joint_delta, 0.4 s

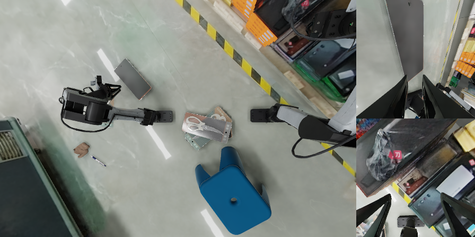R joints -13 78 98 -84 -6 -11, 278 -356 307, 44 0 -90, -1 -100 0, 98. L joints 72 109 73 -83 34 45, 164 504 95, 41 -56 -72, 42 -58 69, 31. Camera 23 -4 853, -4 21 -98, -2 -98 -21

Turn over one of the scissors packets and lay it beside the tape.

L550640472558572568499
